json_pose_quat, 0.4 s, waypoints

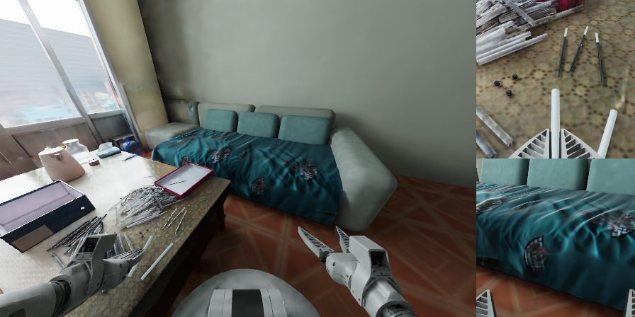R 333 -257 134, 93 0 -37, 0 -100 0, 119. L 304 379 57, 68 -1 -73, -1 -100 0, 7. Base. Camera 37 23 593, 87 0 -49, 0 -100 -1
{"right": {"position": [0.333, -0.257, 0.134], "rotation": [0.001, 0.829, -0.001, 0.559], "gripper": 0.119}, "left": {"position": [0.304, 0.379, 0.057], "rotation": [0.003, 0.930, -0.002, 0.367], "gripper": 0.007}, "base": [0.000, 0.000, 0.000]}

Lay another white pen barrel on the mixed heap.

{"right": {"position": [0.333, -0.257, 0.133]}, "left": {"position": [0.397, 0.451, 0.092], "rotation": [-0.032, 0.930, -0.016, 0.365], "gripper": 0.000}}
